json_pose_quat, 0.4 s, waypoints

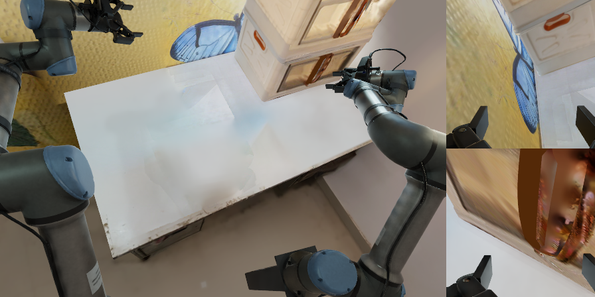R 725 -752 150, 58 57 -58, 70 -72 -1, 88. L 882 38 370, 37 -84 -40, -88 -19 -43, 88. Camera 64 33 1002, 42 -23 -88, -24 -96 14
{"right": {"position": [0.725, -0.752, 0.150], "rotation": [0.176, -0.824, -0.333, -0.423], "gripper": 0.088}, "left": {"position": [0.882, 0.038, 0.370], "rotation": [0.177, 0.569, -0.613, 0.518], "gripper": 0.088}}

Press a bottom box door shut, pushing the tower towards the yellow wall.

{"right": {"position": [0.658, -0.747, 0.206], "rotation": [0.174, -0.823, -0.334, -0.425]}}
